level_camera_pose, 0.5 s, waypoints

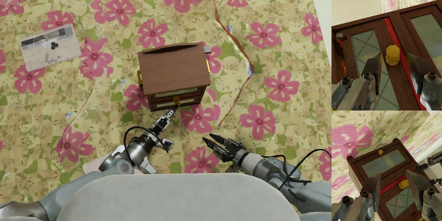R 148 1066 185, -67 48 56, -74 -51 -44, 36. L 29 1042 282, 59 23 77, -30 95 -5, 31. Camera 1200, 0 97 26, 100 0 0
R537767296433548556426449456036 L507761320559523577470595495031

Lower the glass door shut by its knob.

L495754311559523577470595495060
